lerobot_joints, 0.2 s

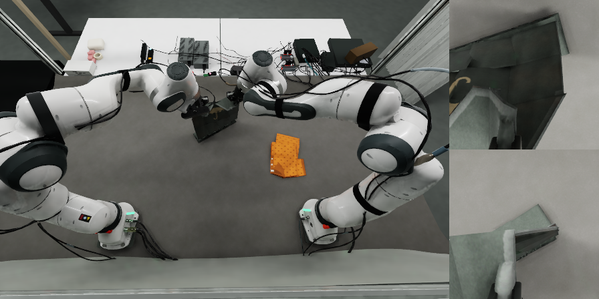R joints 14 15 26 -107 -12 136 44, 535 -89 289, 23 18 -96, 8 -98 -16, 12. L joints -17 10 -26 -113 18 136 112, 504 109 282, 28 -5 -96, -23 97 -12, 12. Camera -63 -5 1060, 39 -2 -92, -2 -100 2
{"right_j1.pos": 14.0, "right_j2.pos": 15.2, "right_j3.pos": 26.1, "right_j4.pos": -106.6, "right_j5.pos": -11.5, "right_j6.pos": 136.3, "right_j7.pos": 43.6, "right_grip.pos": 14, "left_j1.pos": -16.7, "left_j2.pos": 9.6, "left_j3.pos": -26.1, "left_j4.pos": -113.1, "left_j5.pos": 18.3, "left_j6.pos": 135.5, "left_j7.pos": 112.4, "left_grip.pos": 13}

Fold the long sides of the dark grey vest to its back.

{"right_j1.pos": 16.7, "right_j2.pos": 13.5, "right_j3.pos": 23.4, "right_j4.pos": -98.9, "right_j5.pos": -16.0, "right_j6.pos": 127.7, "right_j7.pos": 54.4, "right_grip.pos": 0, "left_j1.pos": -14.2, "left_j2.pos": 13.4, "left_j3.pos": -26.9, "left_j4.pos": -99.4, "left_j5.pos": 16.0, "left_j6.pos": 128.9, "left_j7.pos": 126.3, "left_grip.pos": 0}
